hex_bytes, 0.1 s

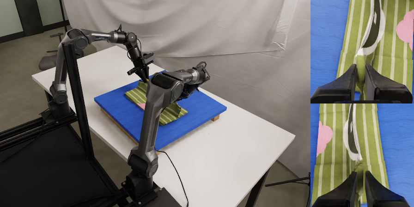R 101 706 992, -38 82 43, 82 9 57, 12. L -38 704 1158, 38 88 -29, -69 7 -72, 12. Camera 866, 1 60 80, 100 -1 0

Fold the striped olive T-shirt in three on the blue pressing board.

801804800800800800FFF8017FF7FB800800800FFF
